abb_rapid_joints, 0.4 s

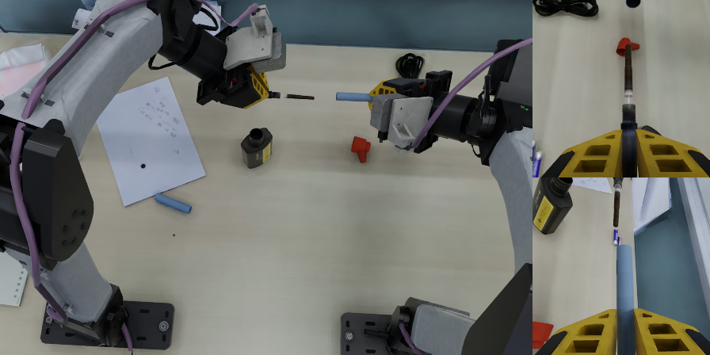R joints -12 82 53 -32 -56 -106, 327 -159 178, 43 76 -50, 75 1 66, 10. L joints -16 108 89 -62 44 65, 335 11 171, -9 -70 -71, -99 -2 14, 8. Camera 14 -15 796, 29 2 -96, 5 -100 0
T_ROB_R: MoveAbsJ [-11.6,82.2,52.7,-32.4,-56.1,-106.4], vmax, fine, tool0;
T_ROB_R: g_MoveTo 10.2;
T_ROB_L: MoveAbsJ [-16.5,108.0,89.2,-61.9,44.2,65.5], vmax, fine, tool0;
T_ROB_L: g_MoveTo 8.2;

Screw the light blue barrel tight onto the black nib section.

T_ROB_R: g_MoveTo 0.0;
T_ROB_L: MoveAbsJ [-16.4,108.3,90.4,-63.0,46.9,65.6], vmax, fine, tool0;
T_ROB_L: g_MoveTo 0.0;
